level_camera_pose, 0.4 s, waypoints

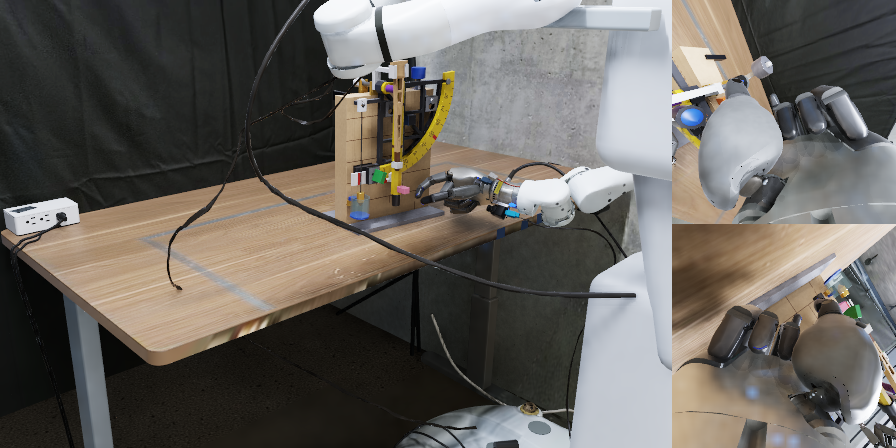R 192 432 1455, -83 54 -14, 17 0 -99, 29, tips -81 -144 223, -78 -180 224, -38 -138 130, -17 -140 127, 0 -149 119. L 84 81 1496, -85 48 20, 12 -18 98, 45, tips -60 143 220, -60 199 221, -22 149 125, -2 151 121, 15 158 110. Camera 496, 0 32 95, 100 0 0
R548608614417554486517500401029t500500500i500500500m500500500r500500500l500500500 L521520624415548520512482598045t500500500i500500500m500500500r500500500l500500500

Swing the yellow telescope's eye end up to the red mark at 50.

R548608614417554486517500401031t500499500 L522520615440577522491466594048
